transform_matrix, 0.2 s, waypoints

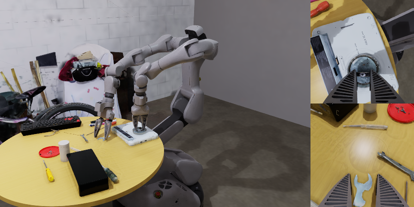R 430 43 23, 35 21 -91, 52 -85 1, 66. L 208 124 56, -5 -16 -99, -96 29 0, 35. Base. Camera 959 1580 816, -48 -81 -34, -86 51 0
right matrix: 0.778 0.521 0.351 0.430 0.479 -0.854 0.206 0.043 0.407 0.007 -0.914 0.023; gripper: 0.066
left matrix: -0.282 -0.958 -0.047 0.208 -0.945 0.286 -0.159 0.124 0.166 -0.001 -0.986 0.056; gripper: 0.035
base: 0.000 0.000 0.000

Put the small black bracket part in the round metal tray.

right matrix: 0.778 0.522 0.351 0.430 0.479 -0.853 0.206 0.044 0.407 0.008 -0.914 0.023; gripper: 0.067
left matrix: -0.283 -0.958 -0.046 0.208 -0.945 0.286 -0.160 0.123 0.167 -0.002 -0.986 0.054; gripper: 0.032
